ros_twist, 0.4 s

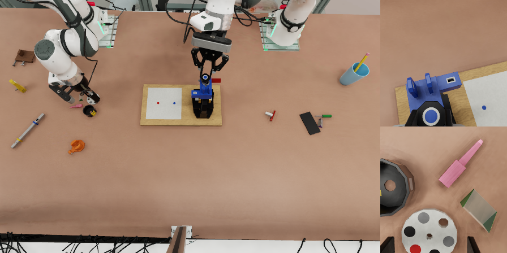R 379 -464 19, 0 0 -100, -61 -79 0, 79. L 400 82 257, 48 -13 -87, -25 -97 1, 33. Camera 840 27 936, -32 0 -95, -1 100 0

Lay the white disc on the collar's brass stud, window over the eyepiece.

right_twist: {linear: {x: 0.001, y: 0.000, z: -0.002}, angular: {x: 0.00, y: 0.00, z: 0.00}}
right_gripper: {position: 0.080}
left_twist: {linear: {x: -0.001, y: 0.000, z: -0.002}, angular: {x: 0.00, y: 0.00, z: 0.00}}
left_gripper: {position: 0.000}
